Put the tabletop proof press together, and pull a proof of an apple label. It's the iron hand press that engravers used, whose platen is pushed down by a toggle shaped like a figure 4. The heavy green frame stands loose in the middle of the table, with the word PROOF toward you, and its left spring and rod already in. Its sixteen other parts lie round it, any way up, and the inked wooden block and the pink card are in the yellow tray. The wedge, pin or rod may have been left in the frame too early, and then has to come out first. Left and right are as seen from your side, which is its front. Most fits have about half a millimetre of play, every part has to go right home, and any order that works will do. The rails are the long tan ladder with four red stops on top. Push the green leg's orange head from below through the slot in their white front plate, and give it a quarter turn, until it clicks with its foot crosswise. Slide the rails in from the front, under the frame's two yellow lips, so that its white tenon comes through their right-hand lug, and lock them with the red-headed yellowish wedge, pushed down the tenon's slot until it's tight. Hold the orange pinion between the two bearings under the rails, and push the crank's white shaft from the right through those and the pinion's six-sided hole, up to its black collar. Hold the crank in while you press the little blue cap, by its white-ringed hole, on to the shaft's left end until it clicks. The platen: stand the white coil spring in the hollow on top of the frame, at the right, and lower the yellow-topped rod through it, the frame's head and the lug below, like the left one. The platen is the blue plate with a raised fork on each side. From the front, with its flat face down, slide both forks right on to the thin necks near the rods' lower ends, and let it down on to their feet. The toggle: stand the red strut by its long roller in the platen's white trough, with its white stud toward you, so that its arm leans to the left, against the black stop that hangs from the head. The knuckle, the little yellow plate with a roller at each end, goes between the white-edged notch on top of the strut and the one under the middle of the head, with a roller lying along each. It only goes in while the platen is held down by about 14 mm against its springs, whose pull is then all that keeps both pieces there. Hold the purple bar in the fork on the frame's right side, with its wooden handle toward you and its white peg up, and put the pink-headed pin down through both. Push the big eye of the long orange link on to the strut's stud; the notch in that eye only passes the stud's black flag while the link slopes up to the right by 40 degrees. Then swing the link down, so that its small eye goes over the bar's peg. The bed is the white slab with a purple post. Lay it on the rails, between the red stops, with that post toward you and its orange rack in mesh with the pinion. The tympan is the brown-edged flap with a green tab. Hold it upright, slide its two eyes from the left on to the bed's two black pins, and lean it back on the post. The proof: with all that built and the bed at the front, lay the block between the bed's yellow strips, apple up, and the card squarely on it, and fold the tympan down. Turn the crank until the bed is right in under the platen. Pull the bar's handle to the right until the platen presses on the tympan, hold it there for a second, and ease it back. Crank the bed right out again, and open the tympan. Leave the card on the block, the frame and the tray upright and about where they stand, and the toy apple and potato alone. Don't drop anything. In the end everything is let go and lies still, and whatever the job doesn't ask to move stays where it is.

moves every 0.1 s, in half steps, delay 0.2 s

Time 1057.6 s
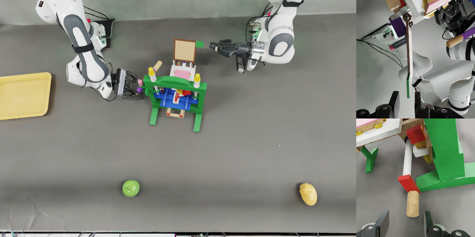C572 R442748379574566511483534408043e386603435 L527707412401500517485457411020e613595440

hold
L496500502
L490500501
L478502505
L466502506
L453502507500498502500
L452504505
L456508503
L462510498
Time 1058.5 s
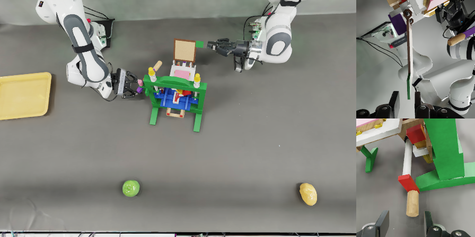C572 R442748379574566511483534408043e386603435 L524706414401499517485458411020e612595440

L466512494
L466514494
L470514494
L470514494496498498491
L470512494496498498491
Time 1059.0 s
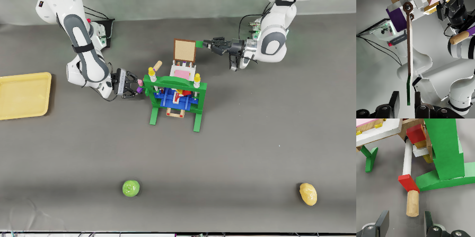C572 R442748379574566511483534407043e386603435 L519706415401498517485459410020e610596439

L474512492496498496491
L478512493
L480512493
L484512493
L484512493
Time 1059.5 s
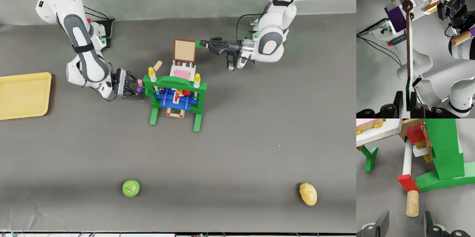C572 R442748379574566511483534407043e386603435 L516706416401498517485459410010e610596438

L486512493
L487512491
L487512491
L487512491
L488508495
L492506497
L496504498
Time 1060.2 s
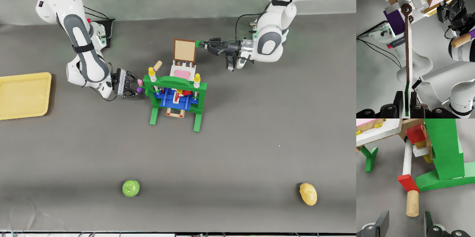C572 R442748379574566511483534407043e386603435 L515707415401500517485458410010e609596438

hold
hold
hold
L502498496504500500500
L501496492508500501500
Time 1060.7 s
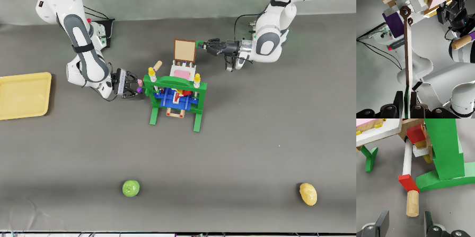C572 R442748379574566511483534407043e386603435 L514707415401500516485458411010e609596437

L499492482518500497500
L498490472528500496500
L497486460541500493500
L497486452549500491500
L499488446555500491500
L501490446557500490500
